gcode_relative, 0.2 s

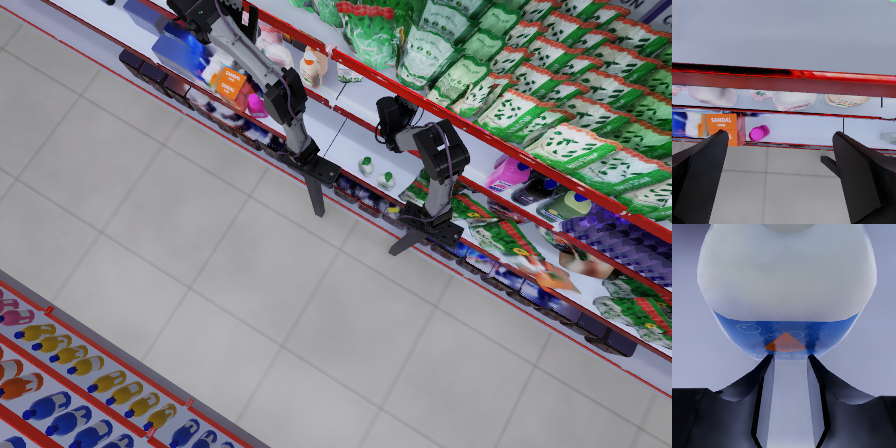R 331 17 357, 93 -7 -36, -6 -100 2, 27. L 192 513 631, 83 1 -56, -1 -100 -2, 87. Camera -335 -48 1588, 15 8 -99, 46 -89 0

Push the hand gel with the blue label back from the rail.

T1 G91 G1 X-17.0 Y-4.5 Z-1.4 A-1.0 B1.6 C0.3 S26.6
T2 G91 G1 X0.3 Y-1.0 Z-3.7 A0.9 B-1.4 C-0.9 S87.0
